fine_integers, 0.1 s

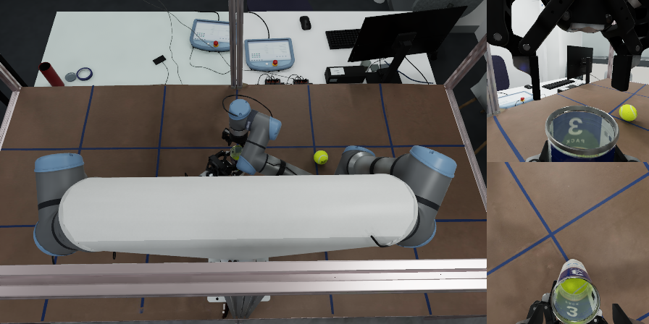R 467 -14 243, 0 -1 -100, -52 -86 1, 87. L 467 -14 172, 68 -70 -23, -72 -70 0, 73. Camera -243 4 1575, 44 -2 -90, -3 -100 1
46651,-1429,24342,30187,-8410,72,8695,46677,-1371,17179,19759,-8351,15632,7285

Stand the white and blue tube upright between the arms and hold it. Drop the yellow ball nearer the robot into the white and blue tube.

46712,-1360,27030,30239,-8405,72,8760,46673,-1374,17178,19775,-8336,15631,3332
